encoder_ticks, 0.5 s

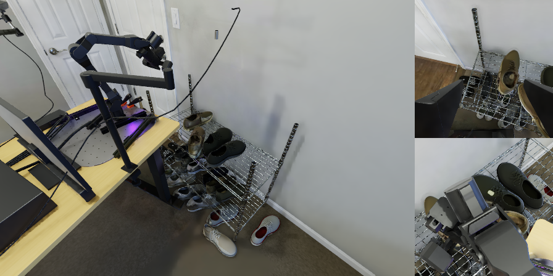R joints -27 74 60 -39 -18 -18, 325 -108 188, 66 2 -75, -4 -100 -6, 69. Camera -517 -847 610, 66 35 -67, 46 -89 0
1737,2885,2736,1600,1839,1847,69

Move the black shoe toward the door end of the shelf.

1540,3100,2763,1634,1835,1662,55
